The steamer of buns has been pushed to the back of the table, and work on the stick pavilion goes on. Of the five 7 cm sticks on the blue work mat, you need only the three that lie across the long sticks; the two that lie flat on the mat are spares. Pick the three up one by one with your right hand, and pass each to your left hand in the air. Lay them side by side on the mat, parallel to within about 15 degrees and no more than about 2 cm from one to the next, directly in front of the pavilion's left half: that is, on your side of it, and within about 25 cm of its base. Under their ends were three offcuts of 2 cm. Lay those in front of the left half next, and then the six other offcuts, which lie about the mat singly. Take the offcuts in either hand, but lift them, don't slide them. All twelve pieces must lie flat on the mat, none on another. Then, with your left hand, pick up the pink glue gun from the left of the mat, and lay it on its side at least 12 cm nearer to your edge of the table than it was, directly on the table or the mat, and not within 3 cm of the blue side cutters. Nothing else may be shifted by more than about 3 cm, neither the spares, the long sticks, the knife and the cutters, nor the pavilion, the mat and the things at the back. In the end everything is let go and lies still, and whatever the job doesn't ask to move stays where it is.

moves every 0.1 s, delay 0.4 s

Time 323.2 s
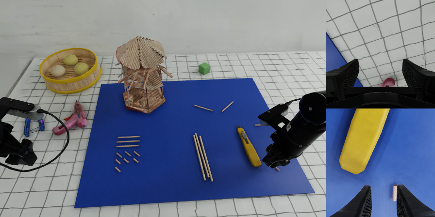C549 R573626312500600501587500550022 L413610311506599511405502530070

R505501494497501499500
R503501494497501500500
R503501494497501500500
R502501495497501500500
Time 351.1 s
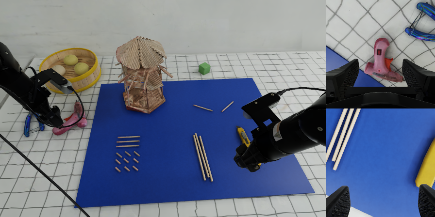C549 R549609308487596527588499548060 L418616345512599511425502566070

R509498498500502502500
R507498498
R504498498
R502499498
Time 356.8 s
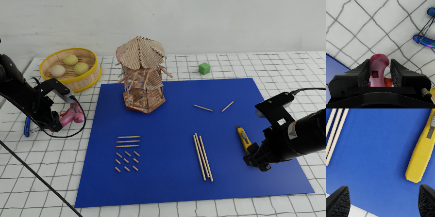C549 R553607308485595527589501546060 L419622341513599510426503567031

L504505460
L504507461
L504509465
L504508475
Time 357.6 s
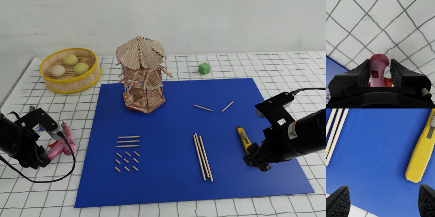C549 R553607308485595527589501546060 L419623314512599510426503567031

L503512491
L503508495
L503509497
L503510499
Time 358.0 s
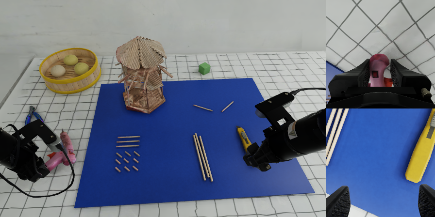C549 R553607308485595527589501546060 L420626309512599510426502567031

L503512499
L503514498
L503513497
L503511497
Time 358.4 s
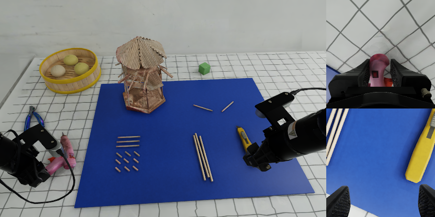C549 R553607308485595527589501546060 L420628308512599511426501567031

L503508497
L504507497
L504507497
L504507497
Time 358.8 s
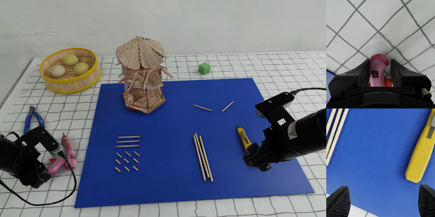C549 R553607308485595527589501546060 L420630308512599512426501568031

L503506497
L502504498
L501502499
hold
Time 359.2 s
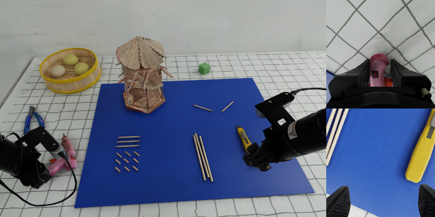C549 R553607308485595527589501546060 L420631308512599512426501567031

hold
hold
L500500500500500500526
L500500500499500500526
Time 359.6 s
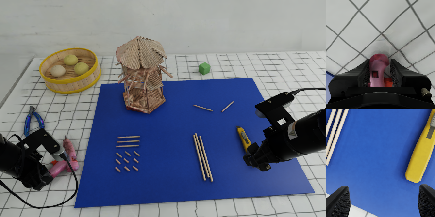C549 R553607308485595527589501546060 L420632308513599511426502567031

L500500500500500500521
hold
hold
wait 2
L500490500
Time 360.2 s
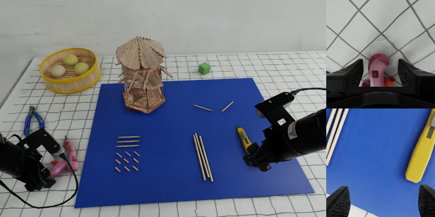C549 R553607308485595527589501546060 L420632308513598511426502567055

L500481500
L500468499500498500500
L500459496501496500500
L501457487502491499525
L502458481504486497525
L503465475506482496512
L506473471507479495500
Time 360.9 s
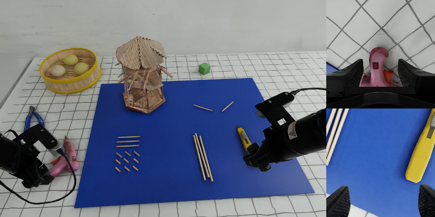C549 R553607308485595527589501546060 L421624308514598513425502566055

L507482473506480495500
L507489479505483495500
L505492484504487496500
L504494488503490497500
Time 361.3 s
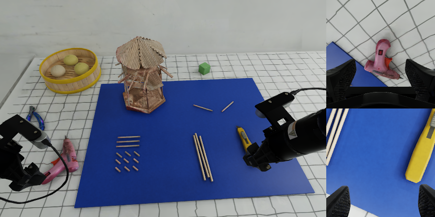C549 R553607308485595527589501546060 L421612301513597522414499552080

L504495490503492497500
L504495490503492498500
L504495490503492498500
L504496490502492498500
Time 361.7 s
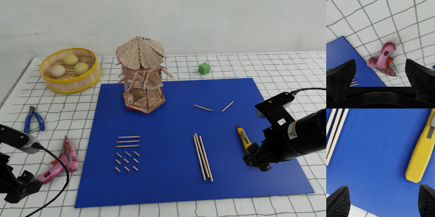C549 R553607308485595527589501546060 L422609296512595529408500538080

L504497492501494498500
L503498495501496498500
L503499497
L503499498
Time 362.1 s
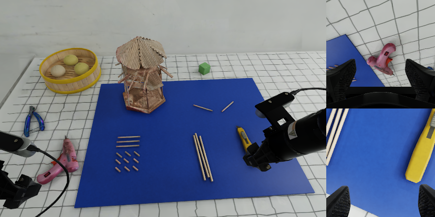C549 R553607308485595527589501546060 L422607293510594533405500531080

L502499498
L502499499
L502499499
hold
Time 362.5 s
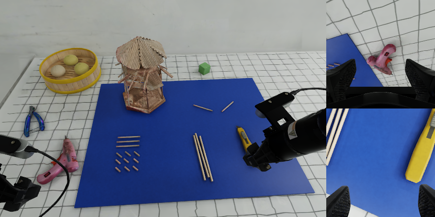C549 R553607308485595527589501546060 L423607292510593535404500527080

hold
hold
hold
hold
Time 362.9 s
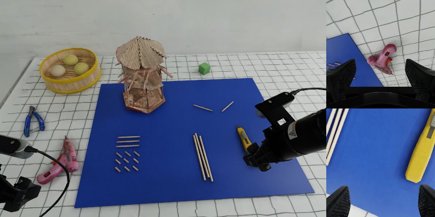C549 R553607308485595527589501546060 L423607292510593535404501527080

hold
hold
hold
hold
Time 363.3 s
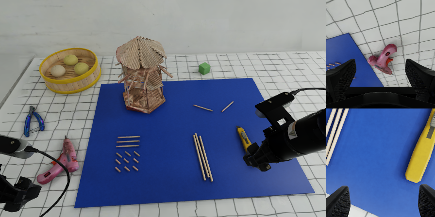C549 R553607308485595527589501546060 L423607292511593535404501526080

hold
hold
hold
hold
